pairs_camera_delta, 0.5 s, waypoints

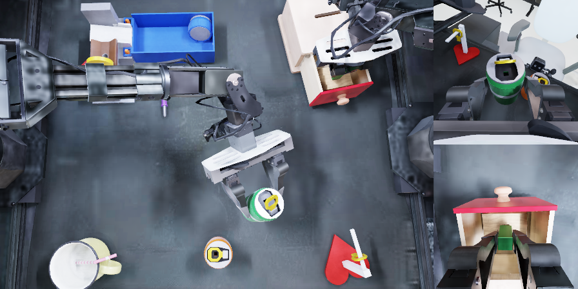R 254 -153 699, 1 19 98, -98 18 -2, 17. L 78 103 580, 26 89 38, -89 38 -27, 53. Camera 744, 0 -18 -98

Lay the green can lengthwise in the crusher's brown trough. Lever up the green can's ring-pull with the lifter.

R: position x=+0 y=+1 z=+6 rotation rx=-0.5 ry=+0.7 rz=-0.1 grip=-17 | L: position x=+0 y=+0 z=+0 grip=-41
